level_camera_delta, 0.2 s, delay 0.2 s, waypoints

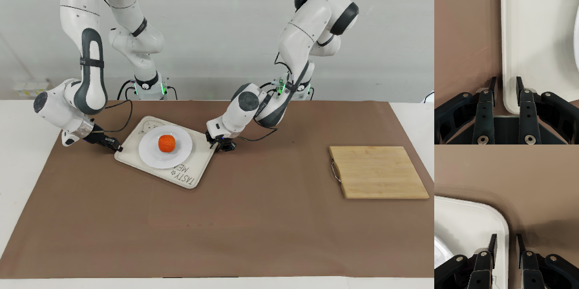R -412 868 596, 39 91 11, -87 33 36, 26. L 3 869 605, -30 94 13, -87 -33 37, 27. Camera 887, 1 81 58, 100 -1 0

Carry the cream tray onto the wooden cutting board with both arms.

R504502499500500499487 L498503501499499498485
